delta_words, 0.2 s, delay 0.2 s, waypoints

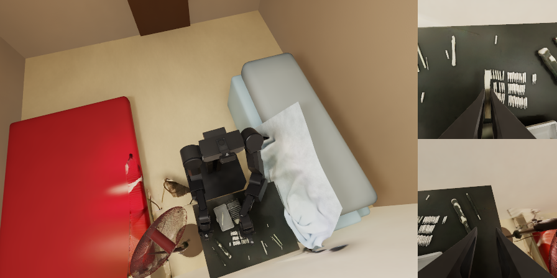R -9 1500 -115, 13 58 -80, -99 3 -14, 33. L 265 1524 -95, 16 86 -48, -97 4 -25, 10. Camera 1591, 0 92 38, 100 0 0

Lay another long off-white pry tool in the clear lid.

R up 1 tipaway 0 open 1 L left 40 away 34 tipleft 1 close 3
